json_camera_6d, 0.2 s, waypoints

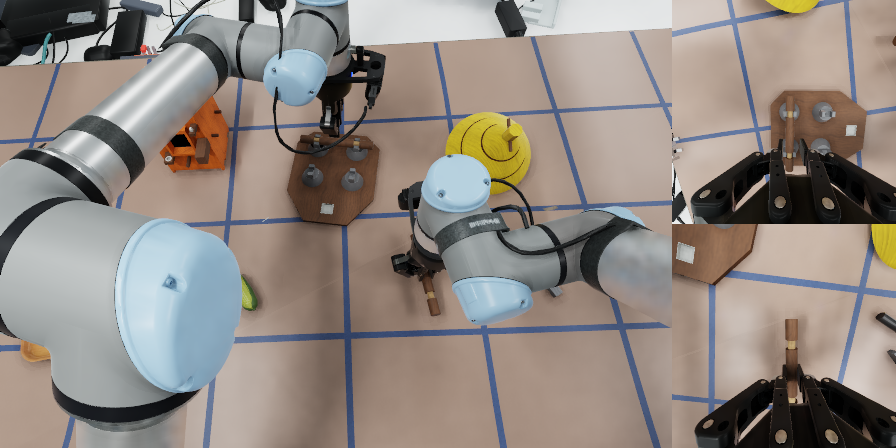R 163 89 787, 6 44 90, 99 -17 2, 18. L -1 -198 872, 6 42 90, -15 90 -41, 29. Camera 798, -5 -42 -91
{"right": {"position": [0.163, 0.089, 0.787], "rotation": [-0.159, -0.883, 0.441, 0.986, -0.168, 0.018], "gripper": 0.018}, "left": {"position": [-0.001, -0.198, 0.872], "rotation": [0.986, 0.113, -0.119, -0.153, 0.900, -0.409], "gripper": 0.029}}

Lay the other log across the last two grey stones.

{"right": {"position": [0.162, 0.085, 0.778], "rotation": [-0.159, -0.886, 0.436, 0.986, -0.168, 0.018], "gripper": 0.000}, "left": {"position": [-0.001, -0.197, 0.872], "rotation": [0.986, 0.114, -0.119, -0.153, 0.899, -0.410], "gripper": 0.029}}
